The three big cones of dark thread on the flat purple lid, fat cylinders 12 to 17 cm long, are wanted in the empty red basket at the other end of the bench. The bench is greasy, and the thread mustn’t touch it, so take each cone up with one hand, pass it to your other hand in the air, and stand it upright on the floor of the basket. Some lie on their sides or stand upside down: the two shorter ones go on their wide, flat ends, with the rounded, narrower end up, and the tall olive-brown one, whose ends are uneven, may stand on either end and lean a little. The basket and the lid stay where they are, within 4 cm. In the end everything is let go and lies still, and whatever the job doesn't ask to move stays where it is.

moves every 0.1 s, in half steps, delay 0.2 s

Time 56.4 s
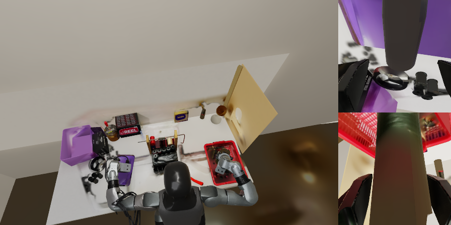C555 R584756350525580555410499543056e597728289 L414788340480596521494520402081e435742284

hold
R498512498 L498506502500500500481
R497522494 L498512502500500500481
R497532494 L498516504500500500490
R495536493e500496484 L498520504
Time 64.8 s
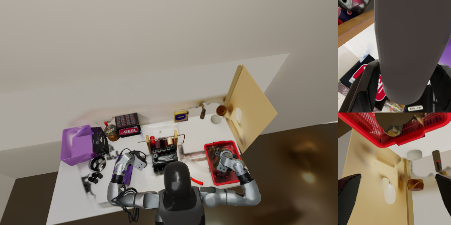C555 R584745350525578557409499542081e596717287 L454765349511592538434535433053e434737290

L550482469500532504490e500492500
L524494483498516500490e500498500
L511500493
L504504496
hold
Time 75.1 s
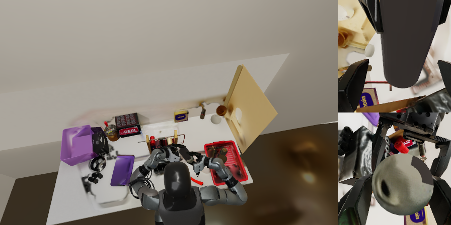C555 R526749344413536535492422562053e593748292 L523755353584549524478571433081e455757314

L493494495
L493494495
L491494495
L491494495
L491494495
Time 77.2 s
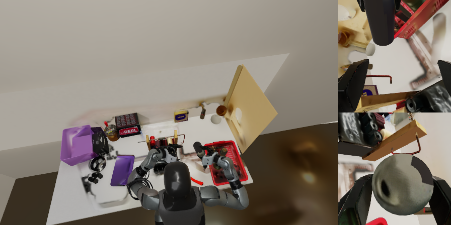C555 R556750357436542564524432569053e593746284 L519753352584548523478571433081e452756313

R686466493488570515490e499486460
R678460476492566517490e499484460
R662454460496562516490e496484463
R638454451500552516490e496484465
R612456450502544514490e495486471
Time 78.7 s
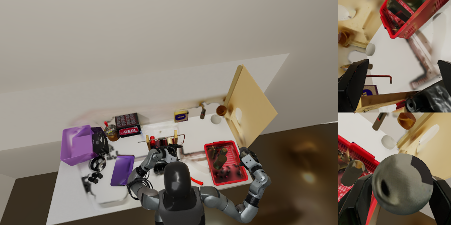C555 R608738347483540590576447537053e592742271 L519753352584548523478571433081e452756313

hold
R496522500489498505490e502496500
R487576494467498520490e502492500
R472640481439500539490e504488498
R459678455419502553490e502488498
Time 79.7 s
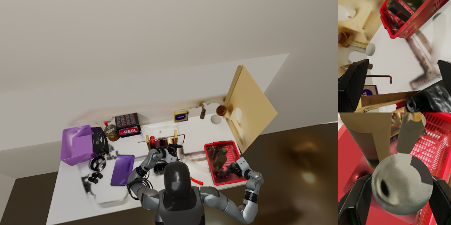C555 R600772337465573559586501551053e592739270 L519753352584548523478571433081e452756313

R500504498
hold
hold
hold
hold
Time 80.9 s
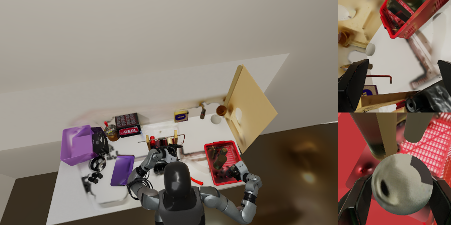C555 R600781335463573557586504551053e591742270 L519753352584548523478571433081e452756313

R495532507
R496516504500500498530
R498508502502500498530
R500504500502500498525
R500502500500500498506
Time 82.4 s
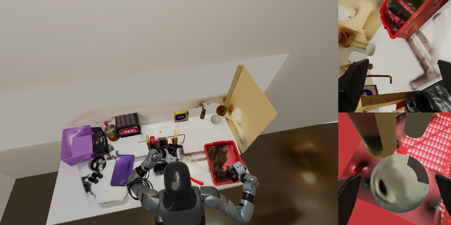C555 R600783337465574558586502550081e591743271 L519753352584548523478571433081e452756313

R497410506
R498440504
R498468504
R500490502
R500494500
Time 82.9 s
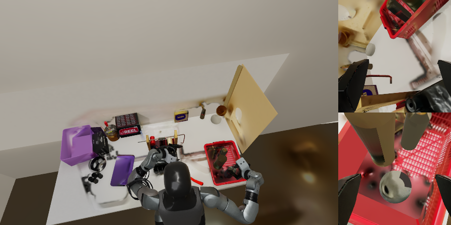C555 R600770337465574558586501550081e593737270 L519753352584548523478571433081e452756313

R500496500
R500496500
hold
hold
hold
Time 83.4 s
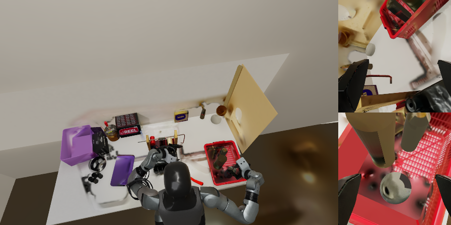C555 R600769337465573558586502551081e593737270 L519753352584548523478571433081e452756313

hold
hold
hold
hold
hold
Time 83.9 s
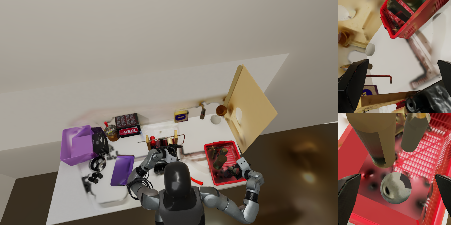C555 R600769337464573558586502551081e593737270 L519753352584548523478571433081e452756313

hold
hold
hold
hold
hold
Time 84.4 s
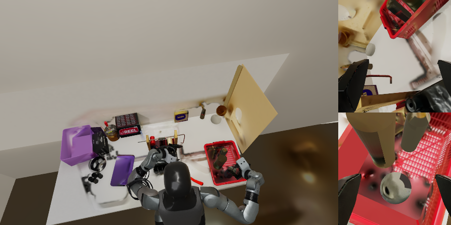C555 R600769337464573558586502551081e593737270 L519753352584548523478571433081e452756313

hold
hold
hold
hold
hold
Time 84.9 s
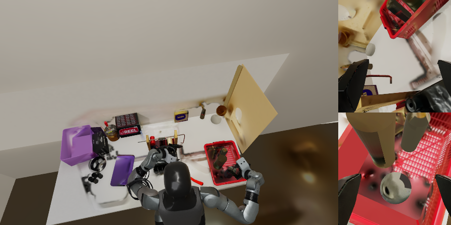C555 R600769337464573558586502551081e593737270 L519753352584548523478571433081e452756313

done
